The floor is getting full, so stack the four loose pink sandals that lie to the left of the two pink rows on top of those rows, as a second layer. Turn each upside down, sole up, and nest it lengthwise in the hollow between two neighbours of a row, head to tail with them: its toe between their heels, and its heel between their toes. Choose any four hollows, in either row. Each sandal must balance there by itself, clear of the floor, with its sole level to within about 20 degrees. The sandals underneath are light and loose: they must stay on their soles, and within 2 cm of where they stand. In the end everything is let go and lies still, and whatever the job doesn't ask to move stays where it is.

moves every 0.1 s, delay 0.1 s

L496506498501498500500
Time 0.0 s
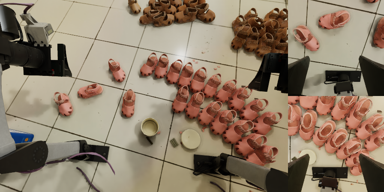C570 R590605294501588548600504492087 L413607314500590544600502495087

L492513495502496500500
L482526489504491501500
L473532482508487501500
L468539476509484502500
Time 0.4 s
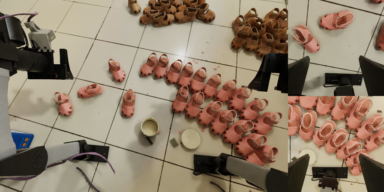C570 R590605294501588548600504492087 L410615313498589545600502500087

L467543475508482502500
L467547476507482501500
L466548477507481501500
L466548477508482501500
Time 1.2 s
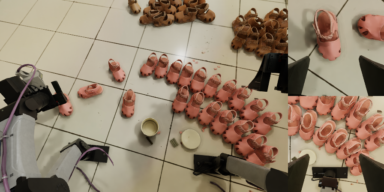C570 R590605294501588548600504492087 L385649299472579554591505540087

L491526503505491498500
L496513504503495498500
L498507501501496498500
L499502500501497499500
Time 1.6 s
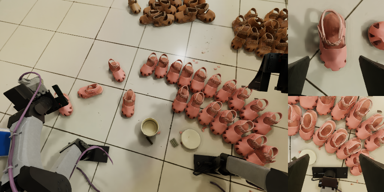C570 R590605294501588548600504492087 L381657300468577555588503547087

hold
hold
R496501501502498501500 L494501507503498500500
R492501502505496501500 L489501513504498500500
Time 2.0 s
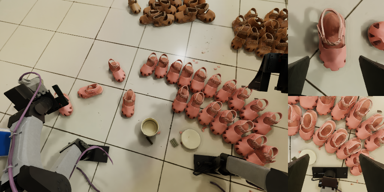C570 R590605294501588548600504492087 L381657300468577555588502548087

R481502505511490502500 L487512517
R470500506516485504500 L486520519
R460499504519481505500 L490525518499500498500
R457500505520479506500 L495529515498500498500
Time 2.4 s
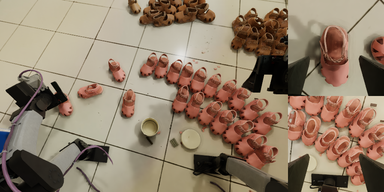C570 R586607297496582558600505500087 L376661306466575557587502549087

R455502505520478507500 L498522511
R455503505519477507500 L499515507
R454503504519476507500 L501507505500500499460
R454503503519476506500 L501503503500500499460
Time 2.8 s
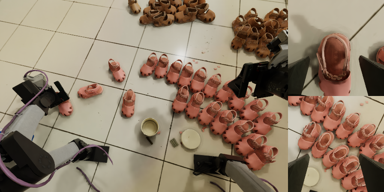C570 R574609301480565573598507521087 L374668310467576556587501549079

R454503502519476506500 L502501502500500499460
R455503502519476506500 L501501502500500500460
R455504501519477506500 L501500502500500500460
R455505500518477505500 L501500502500500500460
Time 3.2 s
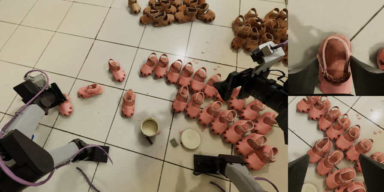C570 R563610304462548579591504541087 L374668310467577555587501550053

R455506499518477505500 L500485505502500501460
R456506500518477505500 L498471507504500502490
R457507499517477505500 L499451507503501498490
R457508498516477504500 L498433510504501495490
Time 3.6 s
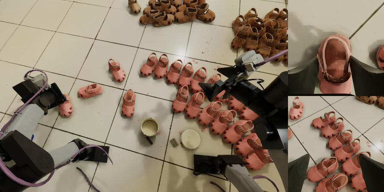C570 R548611308441523578579494561087 L375667308469579552587501550053

R457509497516477504500 L500425515502501490490
R457512498515477504500 L506429515498500485490
R458515499514477504500 L528445517494500480490
R459516499514477503500 L547462519492500477490
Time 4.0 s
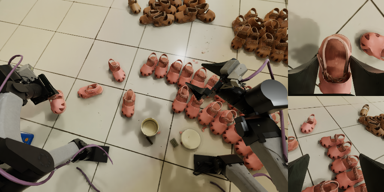C570 R537610310427504568566481572087 L377650308479586546587494550053

R459517498513477503500 L566473519492500476490
R459517497512477503500 L574478520492498475490
R461517497511478503500 L578480518490495474490
R462518497510479503500 L580481518489494474490
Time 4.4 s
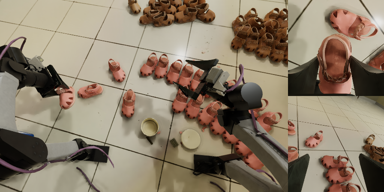C570 R525611313414486549551464578087 L395642311502595531585482550053

R470517496506483501500 L581481518488493473490
R477513497503486500500 L583480517488493472490
R486500497502491501500 L584479516487493471490
R491494498502494501500 L586478514486493471490
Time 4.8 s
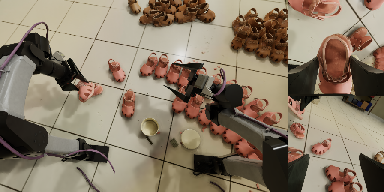C570 R516618313407479531537456582087 L420639315525596515578471556053

R494491499501496501500 L587478514485493470490
R495491500502497501500 L587477513484494470490
R495492500 L587476512483494469490
R496492500 L588474511482494469490
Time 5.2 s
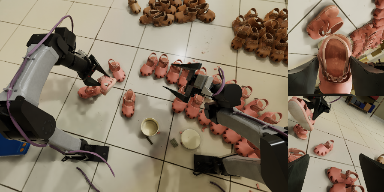C570 R514618313406479528534455583087 L446637319548588501568462563053

R496492501 L588472511482494468490
R496492501 L588471511481495468490
R496492501 L584471509479495469490
R496492501 L580471507478496470490
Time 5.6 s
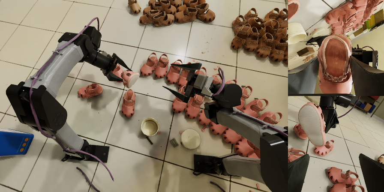C570 R514618313406479527534455583087 L473635322570571491555456571053

R496492501 L562472504480496475490
R496494500 L545475500480498481490
R497496500 L523482497483498488490
R499498500 L512490497487499492490
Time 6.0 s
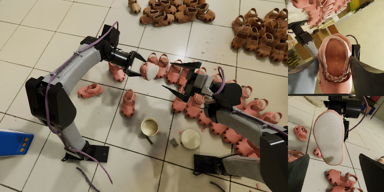C570 R513617313406478526533455583087 L495630326585550486541453578053

L506492497491500494490
L504494495493501496490
L503495495495502496490
L503495495496502496490
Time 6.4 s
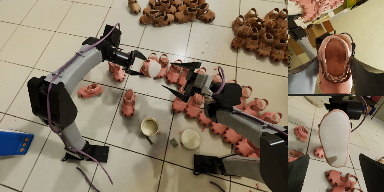C570 R513616313406478526533455583087 L497629326587547485538457582053

L503496495496502496490
L503496495496502496490
L503496495496502497490
L503496495497502497490
L503496496497502497490
L503496496497502497490
L503496495497502497490
L503496495497502497490
L503496495497502497490
R496502505502501500500 L504496495496502496490
R493504511504502499500 L504495494495503495490
R486508518505503499500 L504496494495503496490
R483509524506504499500 L504498495496502497490
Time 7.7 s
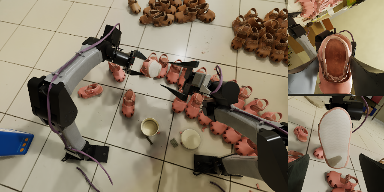C570 R511617314405478524532454583087 L497628325588545483538457582053

R479510526505504499500 L503497496497502497490
R477510525504504498500 L503496497498502497490
R482506518503504499500 L503497497498501497490
R488504514503504499500 L502497497498501497490
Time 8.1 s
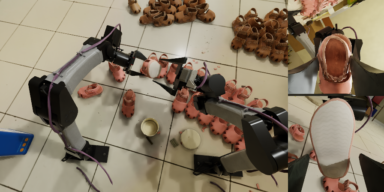C570 R503621321405479523531451582087 L497628325588545482538458583053

R496501510502504500460 L502497497498501498490
R500501508502504500460 L502496497498502498490
R502501506501504500460 L502496497498502498490
R504499509502506500460 L503496497499502497490
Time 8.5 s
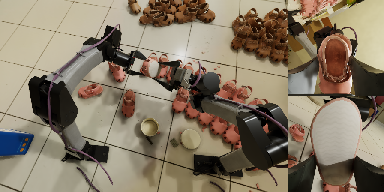C570 R500622321405480522529451582059 L497628325588545483537459583053

R504499509502506500460 L503496497500502497490
R504499509502506500460 L503496496499502497490
R504499509502506500490 L503496496499502498490
R504499509502506500490 L503496496499502498535
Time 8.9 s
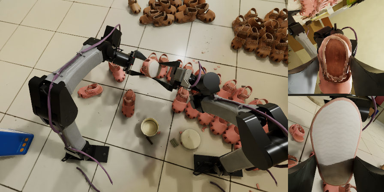C570 R500622321405480522529451582058 L497629325588545483537459583053

R504498508502506501490 L503496496499502497535
R504497507502505501490 L503495495499502497529
R502498501 L503496496499502497500
R500499498 L502496496499502498500
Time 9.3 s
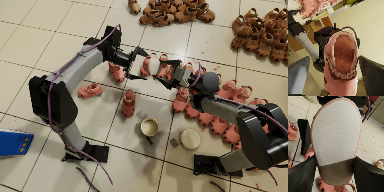C570 R501622324406479528534450579058 L497628325588544482537459583086

R500500496 L502497496499502498500
R499500496 L502497497
R502503494499496500490 L494490501501502497500
R505506492498496499490 L486484505503501497500
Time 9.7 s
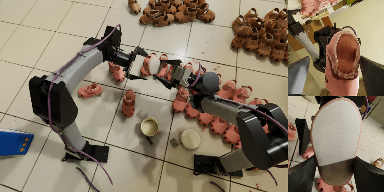C570 R501622325407479529536449578058 L497628325588544482537460583086

R510507491497497500490 L473479508508502497500
R515508490495499500490 L462477511512503498500
R519513493488505499490 L455484509524506501500
R520514495483511499490 L454493507536509505500
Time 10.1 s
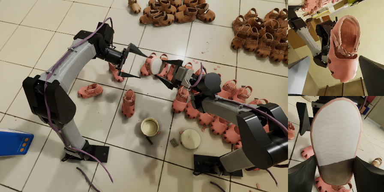C570 R504623325407480531537450578058 L488623325587546482538461584087

R521506497479518500490 L455508501543514509500
R521501499476523501490 L455515497546518512500
R523495505476527502490 L454514495548522514500
R523491508477529503490 L453512492548524515500
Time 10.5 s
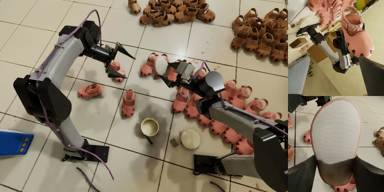C570 R510629326413494549549467581058 L476627327582556488548444567087

R525492511476531503490 L452511492547526516500
R525488514478532504490 L452512492545528518500
R524484515479532505490 L451514493541530520500
R523485515479533506490 L450515493539532521500
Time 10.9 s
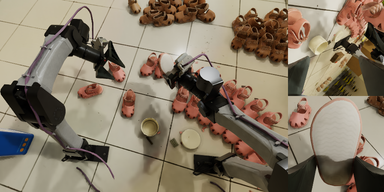C570 R519635329437523574574489566058 L461632326569572498571432521087

R523487515478533506490 L449515494536535522500
R521487516479533507490 L448515494534537522500
R520491518479534507490 L448514495531539523500
R519498517477534507490 L448513495529540523500
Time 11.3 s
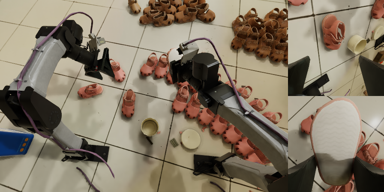C570 R528635332467548581593500538058 L448638325554584503582448477087

R517500516477534507490 L448512496526541523500
R516498518479535507490 L447512496524542523500
R516499519480536507490 L447512497521544523500
R516501520480537507490 L447511498519545523500
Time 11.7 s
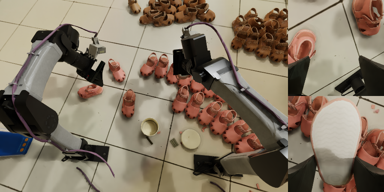C570 R535637334496574567600500505058 L434644322537593503573473438087

R512511519484534507490 L453514501516545522500
R506519518487530508490 L459518501513545521500
R500522511492522508490 L472517502509537517500
R496521509497515508490 L481515502507529514500
